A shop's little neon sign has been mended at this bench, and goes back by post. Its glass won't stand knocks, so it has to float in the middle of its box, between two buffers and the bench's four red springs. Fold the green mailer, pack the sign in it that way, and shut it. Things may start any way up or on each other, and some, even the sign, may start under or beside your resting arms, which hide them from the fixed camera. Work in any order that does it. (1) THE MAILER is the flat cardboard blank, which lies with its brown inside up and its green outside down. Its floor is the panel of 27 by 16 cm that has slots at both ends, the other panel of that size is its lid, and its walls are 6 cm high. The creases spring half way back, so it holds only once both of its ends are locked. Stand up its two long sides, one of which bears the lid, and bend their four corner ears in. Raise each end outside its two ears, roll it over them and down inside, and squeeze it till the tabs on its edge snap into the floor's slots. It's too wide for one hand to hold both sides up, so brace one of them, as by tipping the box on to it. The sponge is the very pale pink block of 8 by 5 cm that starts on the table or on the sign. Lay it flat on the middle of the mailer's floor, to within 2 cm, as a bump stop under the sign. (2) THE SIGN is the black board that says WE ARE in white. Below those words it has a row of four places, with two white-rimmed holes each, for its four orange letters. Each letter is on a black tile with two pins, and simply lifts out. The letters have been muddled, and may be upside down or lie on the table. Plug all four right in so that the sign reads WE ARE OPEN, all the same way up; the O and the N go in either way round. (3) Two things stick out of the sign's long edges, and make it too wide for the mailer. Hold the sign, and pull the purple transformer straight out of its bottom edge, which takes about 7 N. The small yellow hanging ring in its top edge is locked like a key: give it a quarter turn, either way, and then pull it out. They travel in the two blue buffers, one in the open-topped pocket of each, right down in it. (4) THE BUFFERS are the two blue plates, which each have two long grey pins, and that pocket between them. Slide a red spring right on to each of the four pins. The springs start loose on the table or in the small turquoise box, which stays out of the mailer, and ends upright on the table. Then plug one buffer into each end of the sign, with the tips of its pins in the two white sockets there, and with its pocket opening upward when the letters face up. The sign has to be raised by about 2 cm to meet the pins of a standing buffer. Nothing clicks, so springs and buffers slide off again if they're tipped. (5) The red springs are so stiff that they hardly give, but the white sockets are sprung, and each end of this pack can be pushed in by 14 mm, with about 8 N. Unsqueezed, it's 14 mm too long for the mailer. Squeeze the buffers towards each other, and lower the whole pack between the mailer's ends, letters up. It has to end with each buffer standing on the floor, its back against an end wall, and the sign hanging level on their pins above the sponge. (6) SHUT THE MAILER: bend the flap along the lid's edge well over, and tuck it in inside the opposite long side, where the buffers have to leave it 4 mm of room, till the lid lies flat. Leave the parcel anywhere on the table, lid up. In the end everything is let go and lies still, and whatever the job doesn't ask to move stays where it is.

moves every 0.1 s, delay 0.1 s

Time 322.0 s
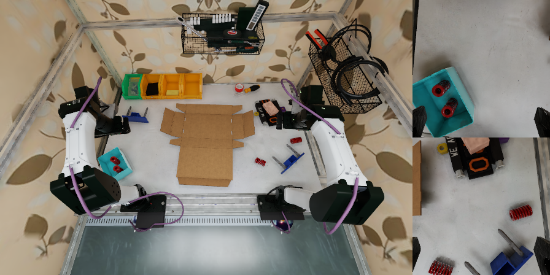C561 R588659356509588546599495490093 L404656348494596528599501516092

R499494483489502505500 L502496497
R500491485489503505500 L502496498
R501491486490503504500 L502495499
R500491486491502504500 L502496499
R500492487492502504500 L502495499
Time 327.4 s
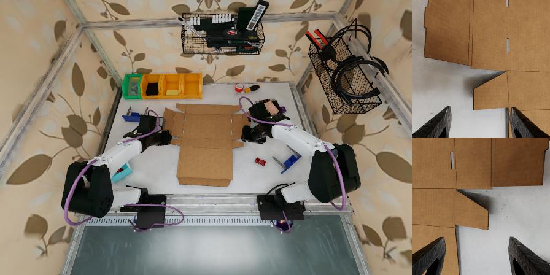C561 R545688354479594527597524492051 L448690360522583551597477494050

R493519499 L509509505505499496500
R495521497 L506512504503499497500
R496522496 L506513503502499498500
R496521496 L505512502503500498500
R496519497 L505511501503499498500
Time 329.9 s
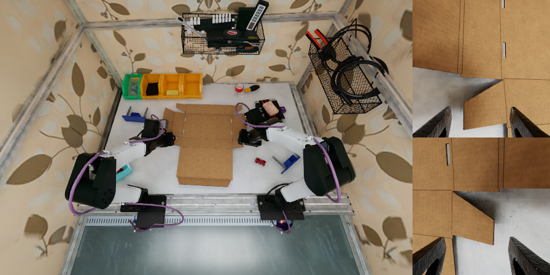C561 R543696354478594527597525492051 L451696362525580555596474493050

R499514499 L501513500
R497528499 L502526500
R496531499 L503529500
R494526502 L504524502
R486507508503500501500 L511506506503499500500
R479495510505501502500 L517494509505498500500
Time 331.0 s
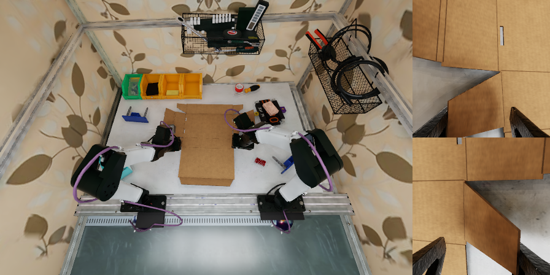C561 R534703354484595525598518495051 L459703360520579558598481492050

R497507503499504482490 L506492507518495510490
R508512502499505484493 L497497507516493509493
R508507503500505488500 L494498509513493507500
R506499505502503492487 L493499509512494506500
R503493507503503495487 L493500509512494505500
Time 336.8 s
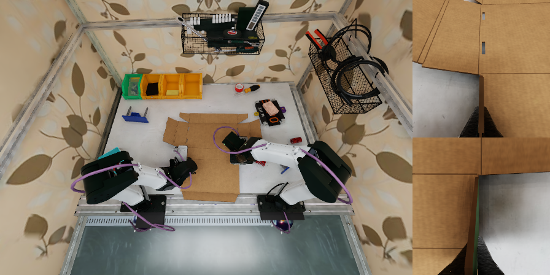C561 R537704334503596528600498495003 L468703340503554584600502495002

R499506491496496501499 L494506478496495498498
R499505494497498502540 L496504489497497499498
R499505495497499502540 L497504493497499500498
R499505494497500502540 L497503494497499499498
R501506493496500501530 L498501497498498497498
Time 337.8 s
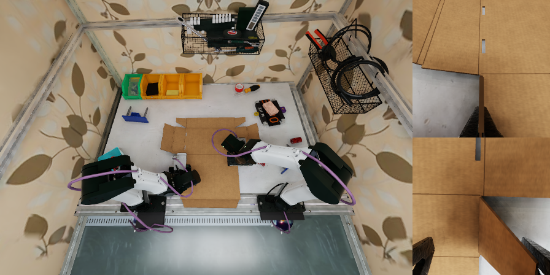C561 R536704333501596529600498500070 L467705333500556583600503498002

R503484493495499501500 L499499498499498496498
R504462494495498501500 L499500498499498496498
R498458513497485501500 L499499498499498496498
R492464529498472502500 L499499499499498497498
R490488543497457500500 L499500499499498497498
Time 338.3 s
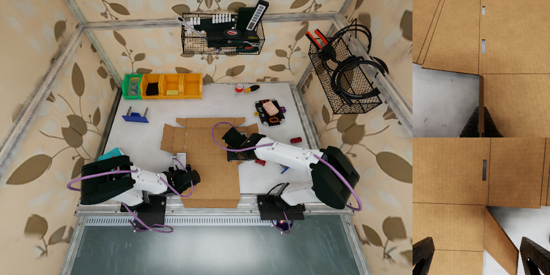C561 R534692338498594534600501504070 L467705333500557582600503498002

R485507548495446498500 L499500499500498497498
R475514553496438500500 L499500499500498497498
R466511558499433504500 L499499499500498497498
R462505561501431508500 L499499499500498497498
R461502562503430509500 L499500499500498497498
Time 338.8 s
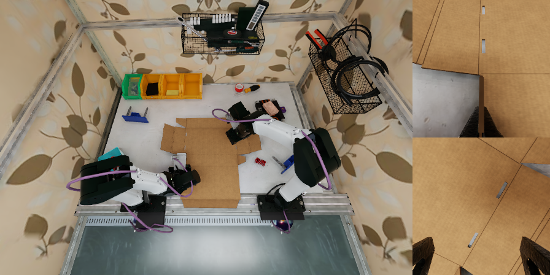C561 R533692363487595529584496554070 L467705332500557582600502498002

R461502560502430510500 L499499499500498497498
R464505554500430508500 L499499499500498497498
R468515541495437508500 L499500499500498497498
R473525529489443509500 L499500499500498497498
R482530501484460508500 L499499499500498497498
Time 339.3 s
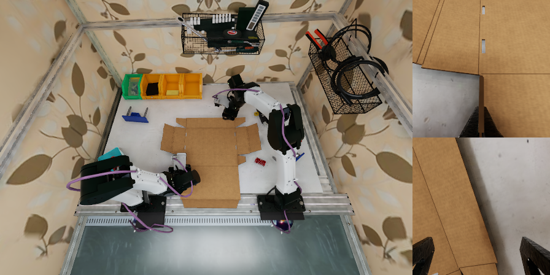C561 R523691397467592521528488595070 L467705332500557582600502498002

R488529481480474508500 L499499499500498497498
R494521464480485507500 L499499499500498497498
R492507468484491508500 L499499499500498498498
R490501477488495509500 L499499499500498498498
R490501481489496509500
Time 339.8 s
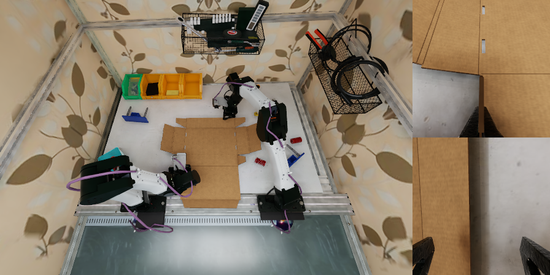C561 R522699400465593504502496600070 L467705332500557582600502499002

R490501483490497509500
R490502484490498509500
R490505483490498508500
R490506483489498508500
R491506483489498508500
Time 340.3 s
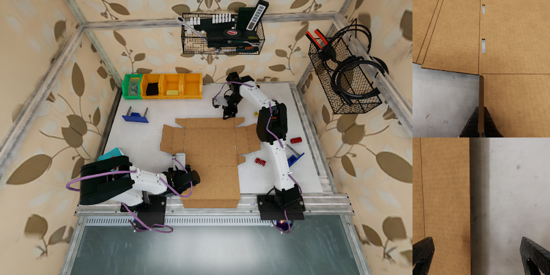C561 R521698400464593504501496600070 L467705332500557582600501500002

R490506483490498508500
R490507483490499508500
R490507483489499508500
R491507482489499508500
R491508482489499508500
R490507483489499508500
R500500500500500500500 L500500500
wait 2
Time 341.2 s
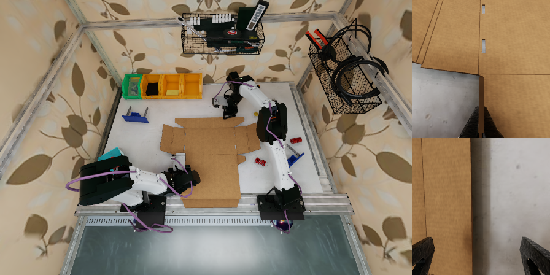C561 R522698400466594505501495600070 L467705332500557582600501500002

R496499496498499503500
R493498495497499505500
R493498494497499505500
R492498494497499505500 L500500501
R493498494497499505500
R493499494497499505500
R493499494497499505500
R493499494497499505500
R493499494497499505500
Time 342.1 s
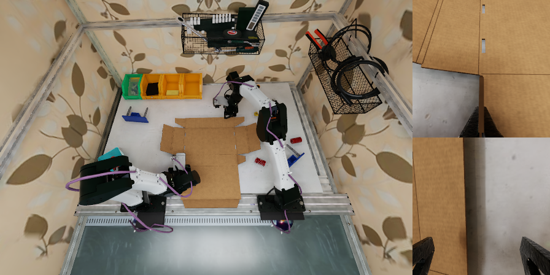C561 R523698401468595507501493600070 L467705332500557582600500500002

R493499493496499505500
R493499493496499505500
R493499493496499505500
R493499493496499505500
R493499493496499505500
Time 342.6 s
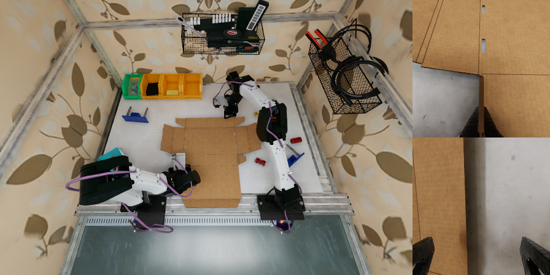C561 R523698401468595507501493600070 L467705332500557582600499500002

R494499494497499504500
R495499494497499503500
R497500496498500502500
R498500496
R499500497
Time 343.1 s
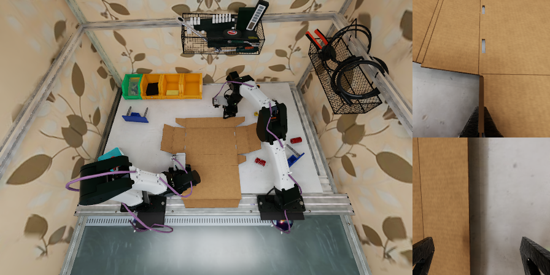C561 R522697400465594505501495600070 L468704332500557582600499500002

R499501497
R500501496
R500501496
R500501496
R500501496
R500501496
R500501496
R500501496
R499503494496499502500
R496505488493499504500
R494506486491499506500
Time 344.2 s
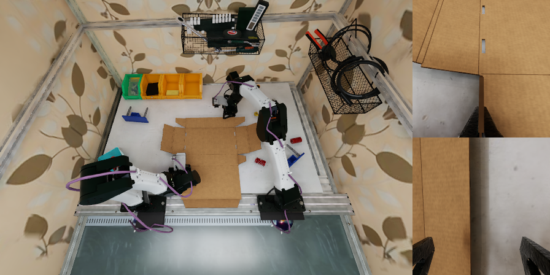C561 R521697400463593505501495600070 L467705332500557582600500500002

R495507488493499504500
R498507491494500502500
R501508494496500501500
R502509494496500500500
R502509495496500500500
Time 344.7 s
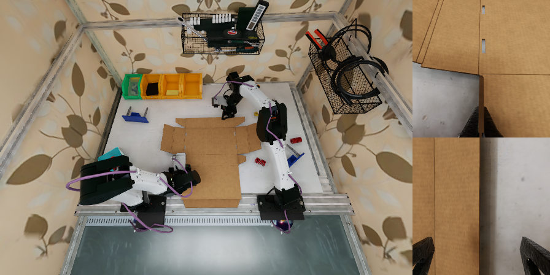C561 R519696398459591501500499600070 L467705332500557582600500500002

R502508496497500499500
R502508497
R502507497
R502508497
R502508497
R502507498
R502507498
R502507498
R502507498
R502507498
R502507499
R502507499
R502507499
R502507499
R502507499
R502507499
R502507499
R502507499
R502507499
R502507499
R502506499
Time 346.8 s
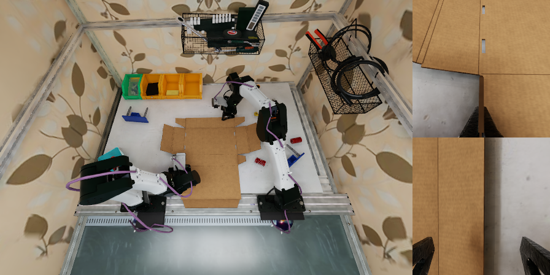C561 R519697397459591499500501600070 L467705332500557582600500500002

R501504500
R501502500
hold
R500502499499500501500
R499502496498500502500
R499503495497500502500
R499503495497500502500
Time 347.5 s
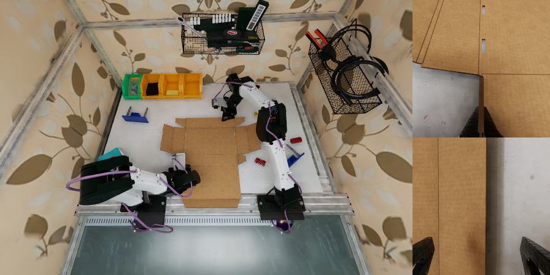C561 R519698396459591498500502600070 L467705332500557582600500500002

R499503497
R500503497
R501503497
R501503497
R501504497
R501504497
R501504497
R501504497
R501503497
R501503497
R501503498
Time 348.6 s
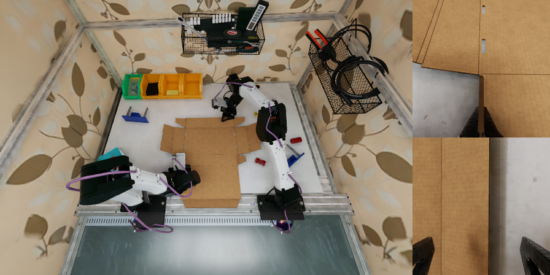C561 R519698396457590497500504600070 L467705332500557582600500500002

R501502498
R501502498
R501502498
R501502498
R501502498
R501502498
R500502498
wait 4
R500509498497500500500
R500517496495501500500
R500524495492501500500
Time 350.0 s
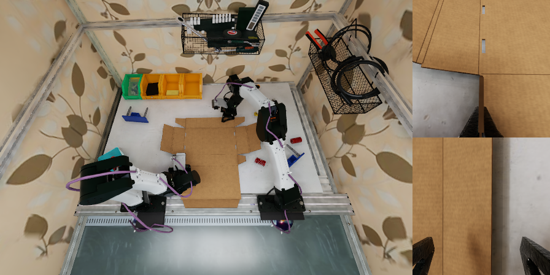C561 R519700395457590495500505600070 L467705332500557582600500500002

R501528495491501500500
R500518490491501500500
R499503486493501500500
R497491483495500500500
R497487478495500500500
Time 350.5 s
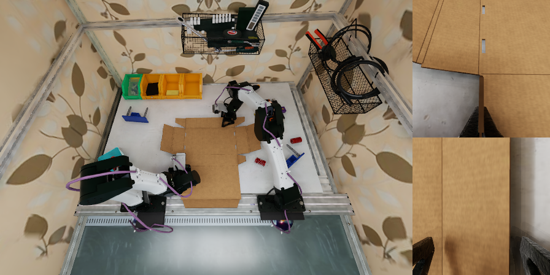C561 R519708392457589487500515599070 L467705332500557582600500500002

R499483473500500499500
R499479472507501499500
R497482481513501499500
R494486490516500499500 L502497502501499497498
R491492495515499498500 L502497503501498496498
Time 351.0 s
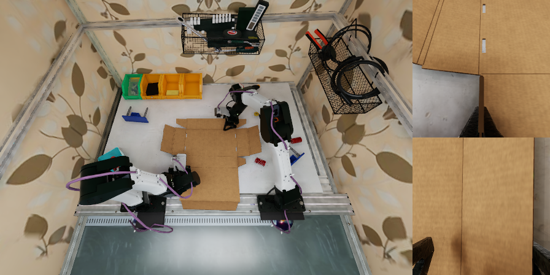C561 R522706385455589491502511599071 L467705331500558582600503497002

R491496498511499498460 L502497503501498496498
R492494497507499498460 L502497503501498496498
R492493492502498498460 L502497503501498496498
R493497481497497498468 L502497503501498496498
R493498482496497497471 L502498503501498497498
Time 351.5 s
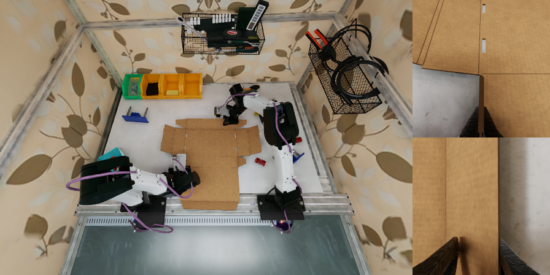C561 R521703388454589504504498600023 L467705331500558582600503498002

R495507485498496495484 L502498502501498497498
R497511497502498493500 L502499500
R500512499502499493500 L502499500
R500512499502499493500 L502499500
R500512499502499493499 L502499500
R500512499502499493499 L502499500
R500512499502499493499 L502499500
R500512499502499493499 L502499500
R500512499502499493499 L502499500
R500512499502499493499 L502499500
R500512499502499493499 L502499500
R500512499502499493499 L502499500
R500512499502499493499 L502499500
R500512499502499493499 L502499500
R500512499502499493499
R500511499502499493499
R500512499502499493499
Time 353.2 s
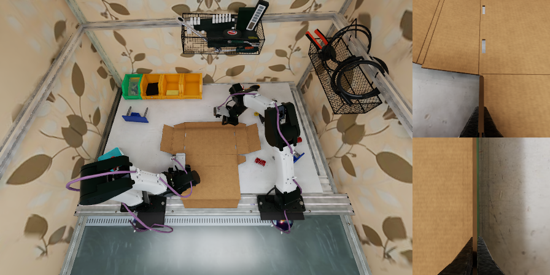C561 R519701384452588499501502600003 L467705332500557582600500500002

R501498505507500496499 L500499509
R502484512512500499499 L499500517
R502478515515501500499 L499500520
R501468518521500500499 L500499527501499499498
R499458518525500500499 L500499530
R498450517528500500499 L500499534
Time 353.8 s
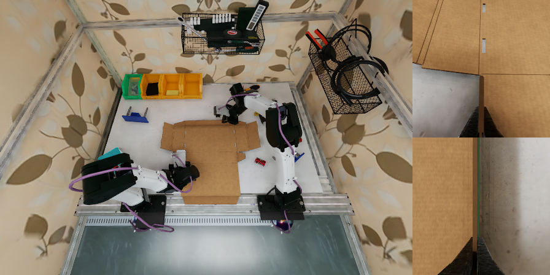C561 R519700388452587509501491600003 L467705337500558582600500500002

R498447516530500500499 L499499536
R497450512529500499499 L498498535
R495454510529500499499 L497499534
R495458506529500499499 L497499533
R495461504529500499499 L498499532
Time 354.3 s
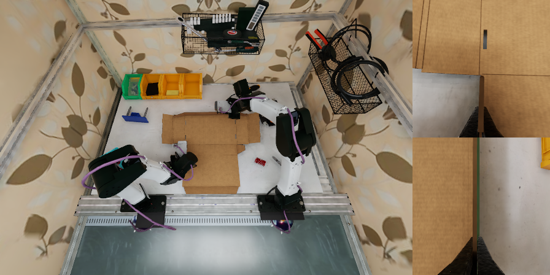C561 R520686394451579536501459591003 L468705348499558582600500501002

R496463500529500499499 L498499531
R495465497529500499499 L498499530
R495469493529500499499 L498499529
R495471490528500499499 L497499528
R494475488528500499499 L497499526
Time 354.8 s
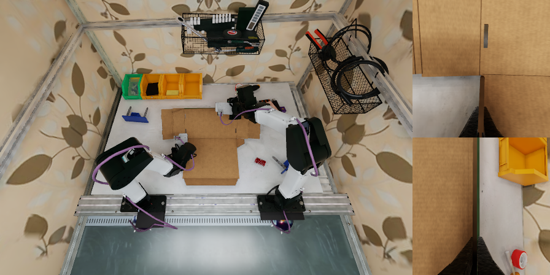C561 R521676393452563560502432573003 L468705358499558582600500501003

R494477485528500499499 L497499525501500500498
R495481482528500499499 L498499523
R496484480528500499499 L498499522
R496488477527500499499 L498499520
R496490475527501499499 L498499518
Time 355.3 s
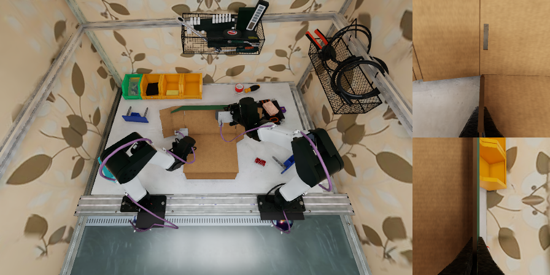C561 R521669388451540578501411546003 L468705365498558582600501501003

R496494473525501499499 L498499515
R497496474523501499499 L498499513
R498498477519501499499 L499499511
R498500481515501499499 L499499510
R499502486512502499499 L499499508
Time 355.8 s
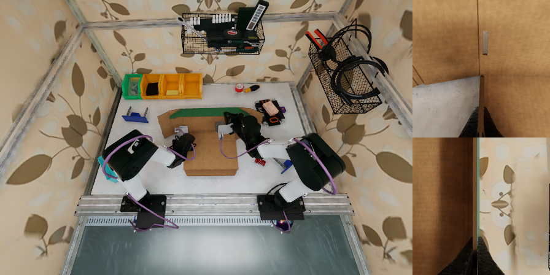C561 R520667379450516585501402519003 L468705368497558582600501502003

R500503489510503499499 L500499507
R500503490509503499499 L501499506
R501503490508503500499 L501499506
R501503492506503499499 L501499506
R501503493505503499499 L501499506
